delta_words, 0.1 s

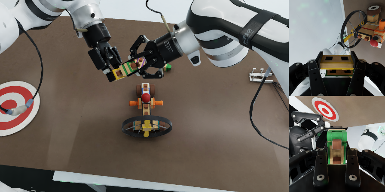R -51 557 411, -85 51 -15, 43 50 -75, 32. L -88 580 395, 43 51 -75, 30 70 65, 64. Camera 859, -1 87 49, 100 1 0

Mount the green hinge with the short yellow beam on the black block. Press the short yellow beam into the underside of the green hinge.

R right 3 up 2 near 1 tipaway 1 close 32 L right 1 down 3 away 2 tipaway 0 close 41
